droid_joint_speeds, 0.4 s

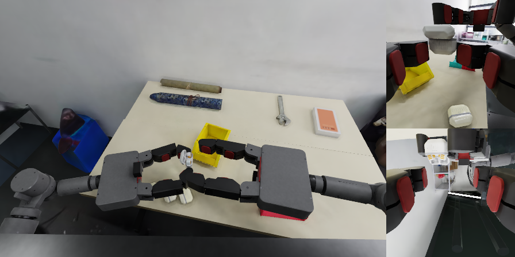R joints 97 -91 82 115 71 -74 -52, 431 -3 971, 26 96 -11, -96 27 4, 106. L joints -83 -91 91 -105 -87 78 79, 455 16 901, 19 -98 0, -98 -19 -1, 30. Torso joints 497. Base. Camera 138 0 1439, 67 2 -74, 2 -100 -1

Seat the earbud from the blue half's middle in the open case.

[0.62, 0.33, -0.14, 0.31, -0.04, -0.40, 0.98, 0.00, 0.00, 0.00, 0.00, 0.00, 0.00, 0.00, 0.00, 0.81, 0.000, 0.000, 0.000, 0.000]
